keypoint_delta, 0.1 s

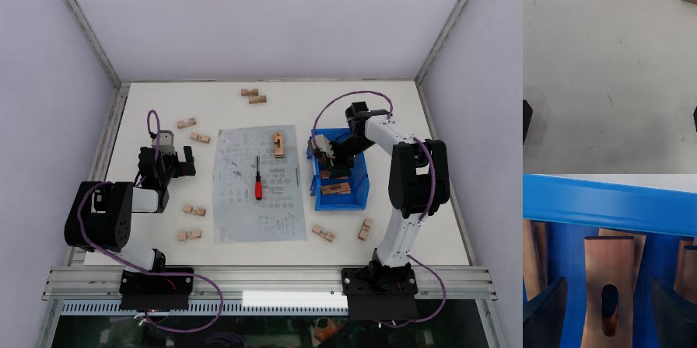R 201 901 504, -57 82 -7, -13 -1 99, 46. L -281 901 554, 7 38 92, 100 -4 -6, 87. Camera 948, -1 88 48, 100 2 0

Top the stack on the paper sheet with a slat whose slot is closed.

R500510502502499492502503501 L500500500
